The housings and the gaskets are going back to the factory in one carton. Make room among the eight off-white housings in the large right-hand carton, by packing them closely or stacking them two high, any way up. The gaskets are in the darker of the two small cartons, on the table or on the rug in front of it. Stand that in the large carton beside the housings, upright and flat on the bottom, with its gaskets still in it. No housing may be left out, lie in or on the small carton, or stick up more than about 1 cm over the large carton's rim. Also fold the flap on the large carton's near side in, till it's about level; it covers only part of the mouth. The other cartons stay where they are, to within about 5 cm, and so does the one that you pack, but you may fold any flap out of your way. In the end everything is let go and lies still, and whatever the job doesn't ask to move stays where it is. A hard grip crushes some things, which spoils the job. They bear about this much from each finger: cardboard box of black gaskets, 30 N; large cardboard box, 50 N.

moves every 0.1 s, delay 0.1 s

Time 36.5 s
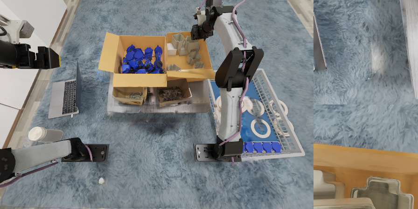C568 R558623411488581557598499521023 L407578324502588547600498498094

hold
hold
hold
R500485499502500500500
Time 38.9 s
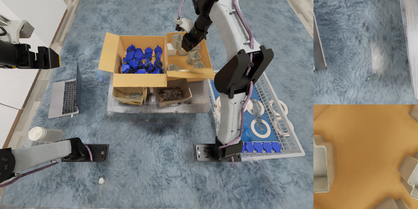C568 R539611375483596523567495574023 L407578324502588547600498498094

R502495491497499500500
R502495491
R501495493
R500495497
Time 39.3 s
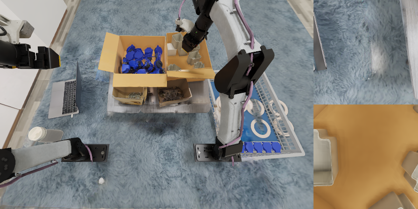C568 R540611373483597520567496575023 L407578324502588547600498498094

R499495500
R499495501
R500498501
hold
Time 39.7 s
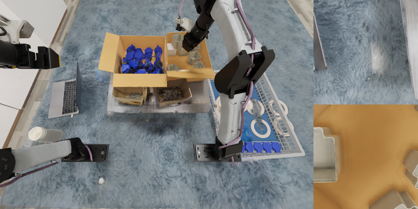C568 R540609372482596520566496575023 L407578324502588547600498498094

R500502501
R500502501
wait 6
R500502500
R500503500
R500503500
R500502500
R495504504502501501500
R490506508505501502500
R481520506504502503500
R472527504504502503500
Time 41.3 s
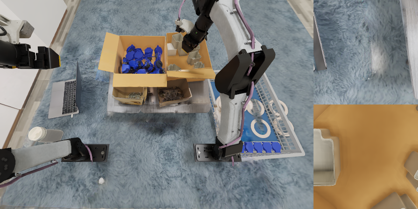C568 R539614373482597519566497575023 L407578324502588547600498498094

R469528501503501503500
R471528501503501503500
R480522503503502503500
R488517504503503503500
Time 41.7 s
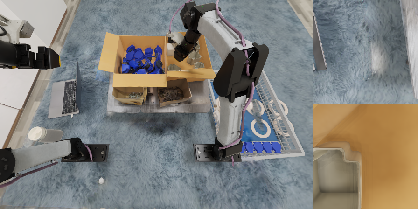C568 R530627370482597516565500576023 L407578324502588547600498498094

R493512506504503503500
R495513505504502502500
R495515503503502502500
R496514502503501502500
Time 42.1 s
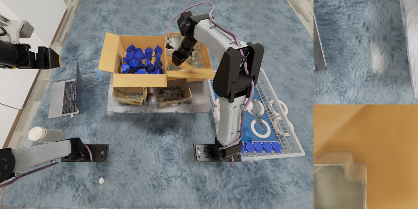C568 R530634370481597516566500575023 L407578324502588547600498498094

R497512501503501501500
R497511498502501501500
R497504499
R497498501
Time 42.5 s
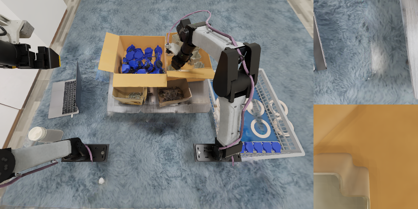C568 R530640369482597515566501575023 L407578324502588547600498498094

R496493502503501501500
R496492502503501501500
R497493501
R497493501
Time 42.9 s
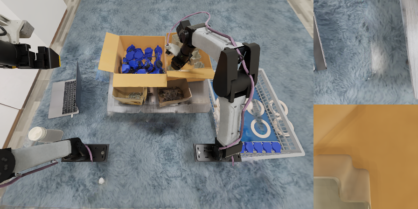C568 R529640369481597516566501576023 L407578324502588547600498498094

R498494500
R499496499
hold
R501502499
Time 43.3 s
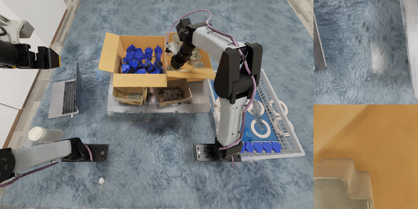C568 R529637370480596518566499575023 L407578324502588547600498498094

R501503499
R501502500
hold
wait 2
R500501500499500500482
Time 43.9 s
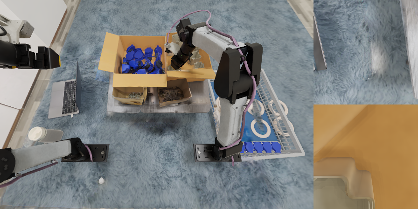C568 R529638369480596518566500575023 L407578324502588547600498498094

R500501500499500500482
R500501500499500500492
hold
hold
